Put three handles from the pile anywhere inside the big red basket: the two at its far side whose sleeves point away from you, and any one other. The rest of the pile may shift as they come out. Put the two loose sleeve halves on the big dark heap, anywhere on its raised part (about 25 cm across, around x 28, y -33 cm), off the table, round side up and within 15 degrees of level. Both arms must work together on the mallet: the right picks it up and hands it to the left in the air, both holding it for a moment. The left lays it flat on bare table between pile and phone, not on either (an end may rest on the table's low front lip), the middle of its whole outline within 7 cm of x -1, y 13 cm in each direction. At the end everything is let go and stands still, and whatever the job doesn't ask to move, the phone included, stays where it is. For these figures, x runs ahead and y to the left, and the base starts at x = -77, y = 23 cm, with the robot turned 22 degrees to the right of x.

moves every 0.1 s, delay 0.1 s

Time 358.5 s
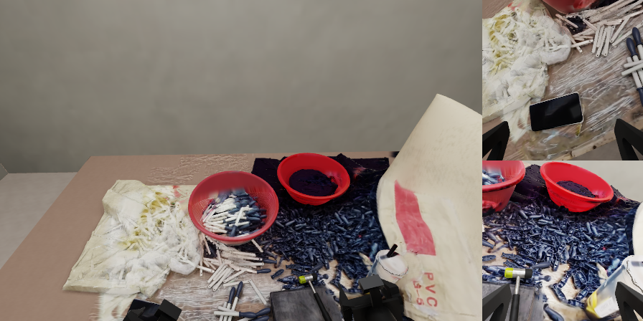C537 R576658325499536593595472512089e586645166 L453660303500563577585541467090e421632158 E500538

B517489508
B517489508
B517489508
B517489508
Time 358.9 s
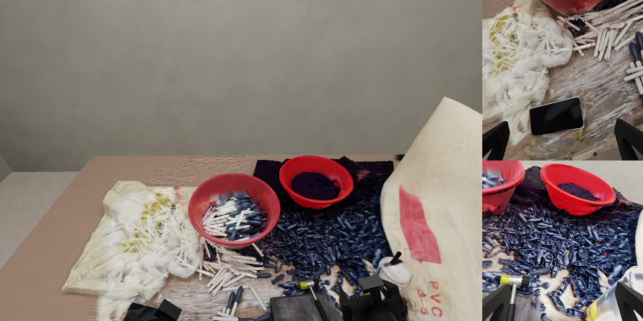C538 R575658325499536593595472512089e585645166 L452660303500563577585541467090e419633158 E500538

B517490508
B517490508
B513492505
B508494503
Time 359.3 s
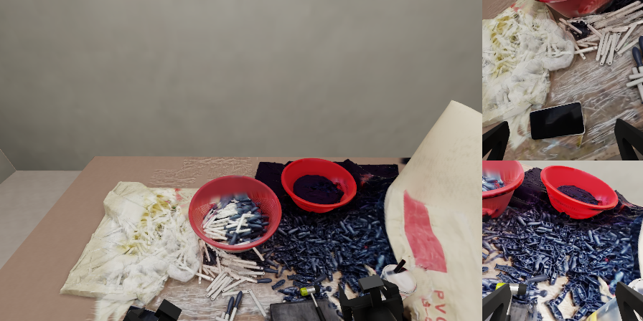C537 R578656326498536593595472513089e591643167 L456658303499563577585541468090e425630157 E500538

B504497501
hold
hold
hold
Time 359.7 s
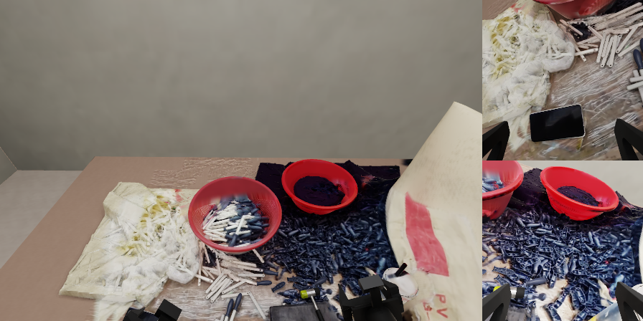C537 R575658326499536593595472512089e586645167 L452660304500563577585541467090e420633159 E499541

E471640
E471640
E484599
E500526
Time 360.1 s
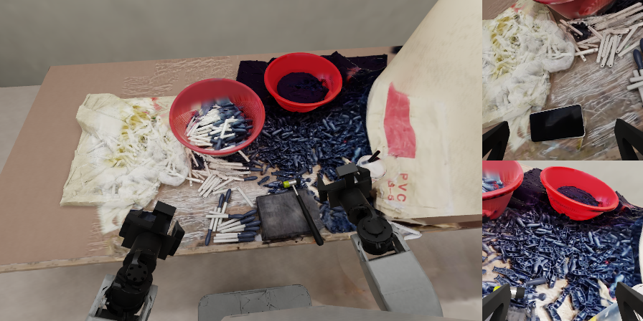C560 R569651326490536593594472521089e595638169 L449653293493563577588541475090e430626145 E494561

hold
hold
R495502501499497497460
R489506503497494494460
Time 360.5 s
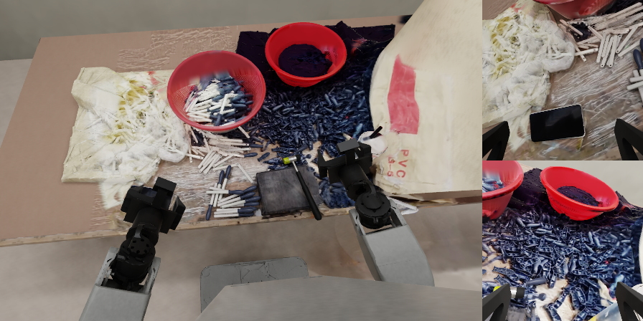C566 R569650329490536593594472521082e596637173 L450651296492563577588541475090e432624148 E494566

R482512506495490490460
R481514510495488487471
R478515511494486486487
R479515511494486486500
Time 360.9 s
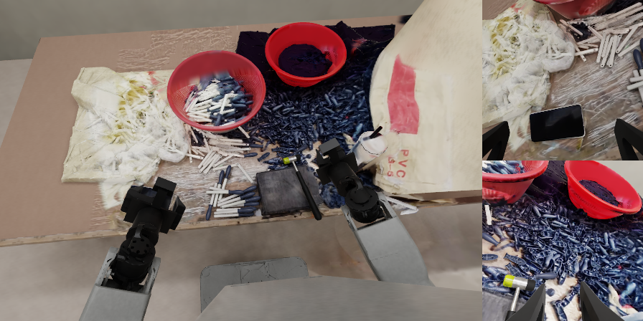C566 R561656331482545587585463537027e604637180 L450651296492563577588541475090e432624148 E494566

R480514512495486486500
R481515513495486486500
R481515513495486485500
R482514514495487485500
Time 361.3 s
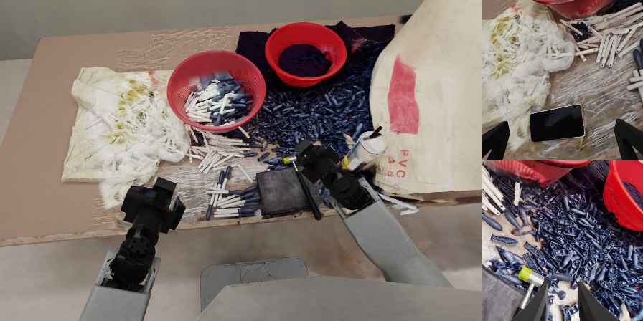C566 R551664333474557578568453557025e615638195 L450651296492563577588541475090e432624148 E494566

R481514514495487486500
R482514515495486486500e510498546
R483513515492487487500e504498548
R484513514490490488500
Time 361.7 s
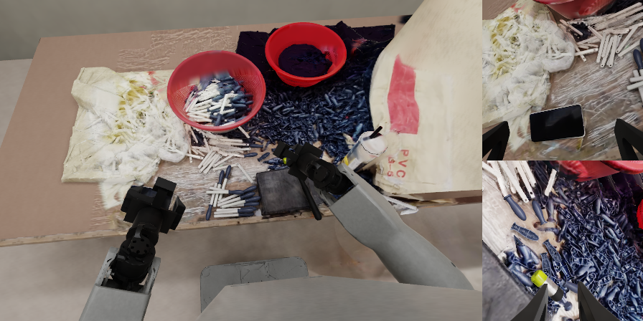C566 R542672336472570566545449573025e621637213 L450651296492563577588541475090e432624148 E494566

R481511514489490489500
R483513515488489489500
R484514517487489488500e491493557
R483514518486489487500e484493559
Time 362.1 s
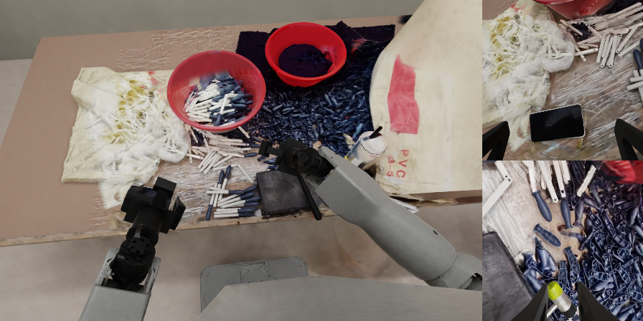C566 R534679338473583549527458586025e621636230 L450651296492563577588541475090e432624148 E494566

R480515517486489487500e479493559
R476514516485488488500e474492558
R475515515485488487500e470491557
R477514517486488488500e467490553
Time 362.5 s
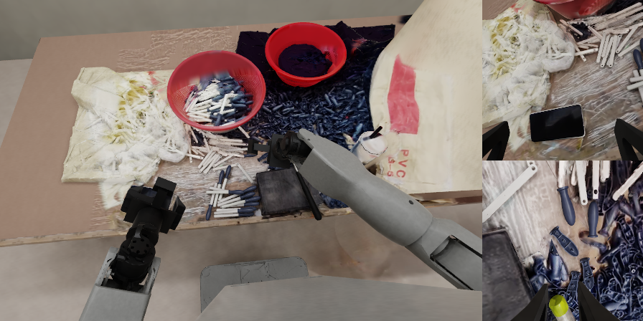C566 R528687340482594528509473596025e615635248 L450651296492563577588541475090e432624148 E494566

R483507515491492492500e473493536
R485504514493494494500e474495527
R487505509494494494500
R489509504493494494500
